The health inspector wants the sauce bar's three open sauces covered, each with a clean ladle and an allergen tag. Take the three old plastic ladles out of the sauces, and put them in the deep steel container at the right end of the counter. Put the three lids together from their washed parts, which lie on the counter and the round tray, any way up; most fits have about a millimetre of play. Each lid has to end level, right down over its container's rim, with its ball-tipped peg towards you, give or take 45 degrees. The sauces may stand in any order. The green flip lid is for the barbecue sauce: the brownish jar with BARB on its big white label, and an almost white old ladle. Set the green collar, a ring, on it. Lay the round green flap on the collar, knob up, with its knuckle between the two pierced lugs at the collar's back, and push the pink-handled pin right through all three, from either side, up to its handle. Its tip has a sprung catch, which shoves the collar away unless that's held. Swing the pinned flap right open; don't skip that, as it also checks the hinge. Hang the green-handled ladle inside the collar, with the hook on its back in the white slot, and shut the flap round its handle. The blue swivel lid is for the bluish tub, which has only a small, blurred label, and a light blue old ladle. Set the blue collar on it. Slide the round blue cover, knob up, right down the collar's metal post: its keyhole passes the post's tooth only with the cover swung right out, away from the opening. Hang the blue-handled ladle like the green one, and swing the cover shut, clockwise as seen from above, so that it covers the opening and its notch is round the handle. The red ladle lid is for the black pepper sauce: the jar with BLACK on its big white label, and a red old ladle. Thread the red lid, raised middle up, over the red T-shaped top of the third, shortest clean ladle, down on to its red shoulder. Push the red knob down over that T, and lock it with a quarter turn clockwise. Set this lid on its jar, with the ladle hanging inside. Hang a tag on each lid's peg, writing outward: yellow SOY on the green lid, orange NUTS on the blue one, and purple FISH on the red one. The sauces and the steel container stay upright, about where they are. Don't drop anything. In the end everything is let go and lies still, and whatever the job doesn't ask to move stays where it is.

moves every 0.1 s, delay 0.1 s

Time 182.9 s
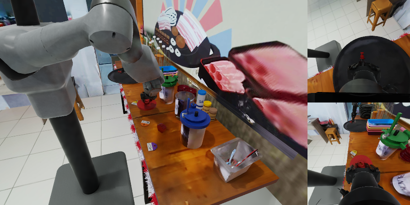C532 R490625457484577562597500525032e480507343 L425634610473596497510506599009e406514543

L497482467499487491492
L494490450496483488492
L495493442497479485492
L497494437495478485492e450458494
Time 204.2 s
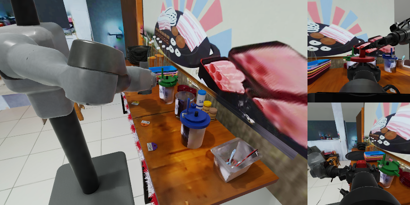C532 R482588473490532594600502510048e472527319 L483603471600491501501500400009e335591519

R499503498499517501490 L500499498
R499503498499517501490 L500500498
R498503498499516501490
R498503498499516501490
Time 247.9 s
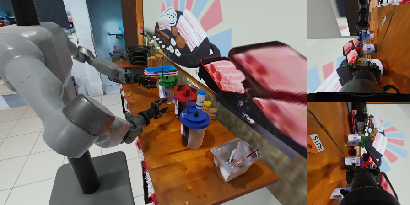C532 R522611432569500572499400501058e463550311 L509610488583499445501600499047e364574541

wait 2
L500501500500500500514
L500501500500500500512
L500500500500500500510
hold
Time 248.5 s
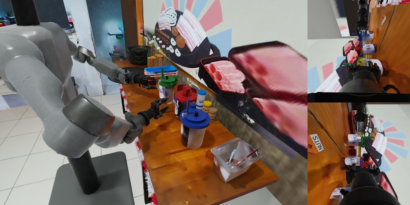C532 R522611432569500572499400501058e463550311 L509610488583499445501600499057e365574541

hold
hold
hold
R494504496501501508500 L492500505
R487508493503502516500 L485500510
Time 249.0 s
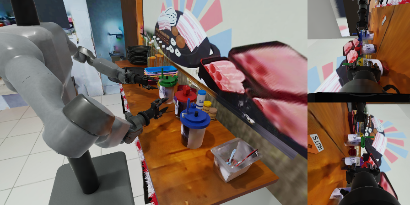C532 R522612431569501572501400501058e462550310 L508610488583498445501600499058e364574542

R481508491505503522500 L480502514
R480509489506503525500 L479500513
R479508488506503525500 L483500511
R480509487505503525500 L487500508
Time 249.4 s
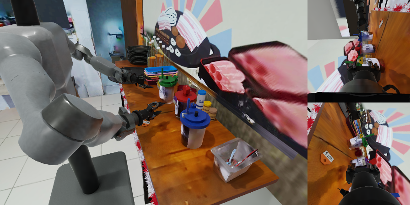C532 R513618427568523570538408493058e457545303 L500611494583499445501600500058e359569544

R480508488505503525500 L494499504
R481507488506504525500 L498499502
R481507488506504525500
R481508488505504525500
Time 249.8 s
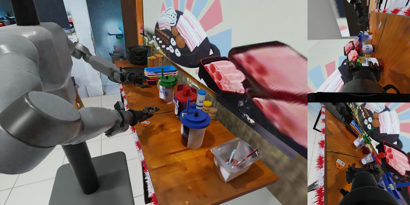C532 R503624423558543570570430485058e449540295 L498611495583499445501600500058e357568544

R482508487505504524505
R481508488506503524505
R482509487505503525500
R483509487505504525500
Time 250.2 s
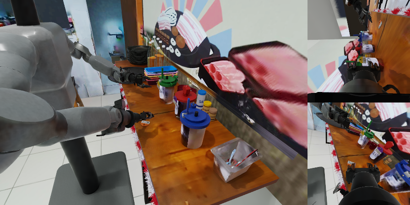C532 R493629418541557571590463478062e442536290 L498610495583499445501600499058e357568544

R486507488505504523500
R486508488504504521500
R491506491503503516500
R493506493502502513500
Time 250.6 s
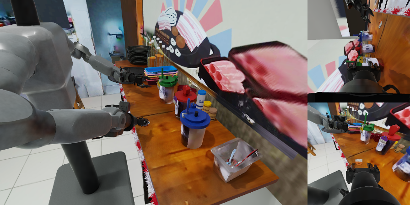C532 R486632415526563573596492473062e438534288 L498610495583499445501600499058e357568544

R499503495501501506500
R502500497
R502499499
hold
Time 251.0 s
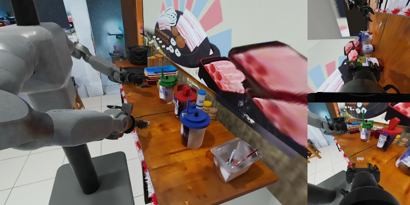C532 R485633413522564574596500471062e438534288 L498610495583499445501600499058e357568544

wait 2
R502505508
R503512515501501500500
R500519521
R498523523500501501500
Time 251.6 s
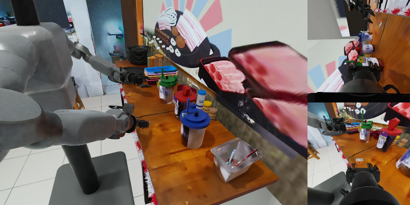C532 R487635417524563574595499470062e441536290 L498610495583499445501600499058e357568544

R499520522
R497517519
R499514514
R500511511
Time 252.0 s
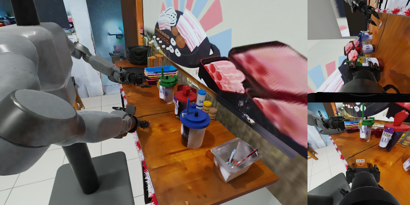C532 R488642424525563574595500469062e450540296 L498610495583499445501600499058e357568544

R499507507
R499503503
R498501501
hold
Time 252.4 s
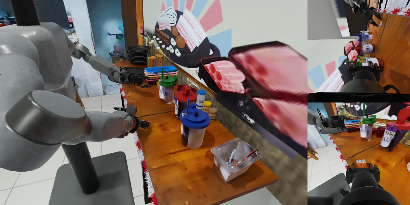C532 R488644426524563574595500469062e453542298 L498610495583499445501600499058e357568544

hold
hold
R499501500
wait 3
R499503501
R499503501
R500503500
R501502499
R500502499
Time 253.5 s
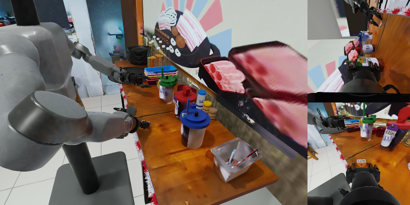C532 R488645427524563574595500469062e453542299 L498610495583499445501600499058e357568544

R500502499
R500503499500500500460
R500503499500500500460
R498503499499499500460
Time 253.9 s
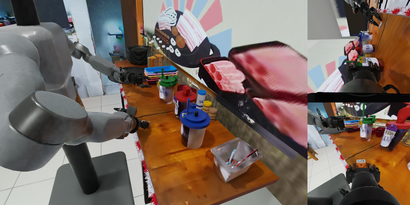C532 R489645427524562575595500469051e453542299 L498610495583499445501600499058e357568544

R498503499499499500460
R498503498499500501460
R499503498499500501460
R499503498
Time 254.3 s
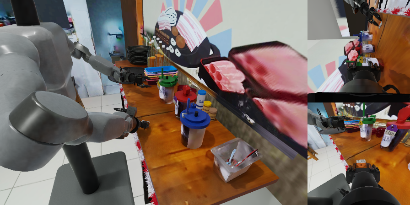C532 R488645427524562575595500469049e453542299 L498610495583499445501600499058e357568544

R499503498
R499503498
R499503498
R500500500
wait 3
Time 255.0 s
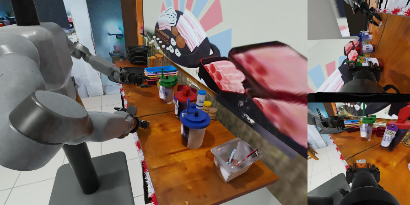C532 R488645427524563574595501469049e453542299 L498610495583499445501600499058e357568544

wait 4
R500489500
R500477500
R501462500502497498490
R502455499502494496490
